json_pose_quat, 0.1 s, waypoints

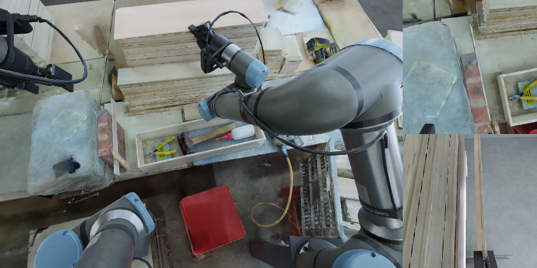R 735 90 413, 68 73 -1, 1 0 100, 4. L 387 418 500, 26 2 -96, 10 -99 0, 87. Camera 72 4 938, 42 5 -90, 6 -100 -3
{"right": {"position": [0.735, 0.090, 0.413], "rotation": [0.255, 0.260, 0.660, 0.657], "gripper": 0.004}, "left": {"position": [0.387, 0.418, 0.500], "rotation": [0.005, -0.990, -0.051, -0.133], "gripper": 0.087}}

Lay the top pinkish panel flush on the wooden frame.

{"right": {"position": [0.732, 0.091, 0.420], "rotation": [0.258, 0.263, 0.660, 0.655], "gripper": 0.000}, "left": {"position": [0.387, 0.418, 0.501], "rotation": [0.006, -0.990, -0.052, -0.132], "gripper": 0.088}}
